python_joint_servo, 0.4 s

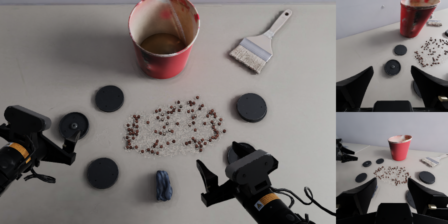R joints 67 72 -7 52 -42 -18, 206 -106 141, 77 48 -43, 47 -87 -13, 79. L joints -2 75 -15 43 -20 -27, 281 241 113, 74 -26 -63, -37 -93 -6, 95. Camera -2 -8 850, 40 1 -92, 0 -100 -1
right.servo_j([1.175, 1.252, -0.128, 0.904, -0.740, -0.318])
right.gripper.move(0.079)
left.servo_j([-0.038, 1.305, -0.264, 0.749, -0.350, -0.467])
left.gripper.move(0.095)

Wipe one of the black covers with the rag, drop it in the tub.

right.servo_j([1.393, 1.528, -0.271, 1.115, -0.856, -0.318])
right.gripper.move(0.078)
left.servo_j([0.018, 1.487, -0.363, 0.980, -0.432, -0.581])
left.gripper.move(0.094)
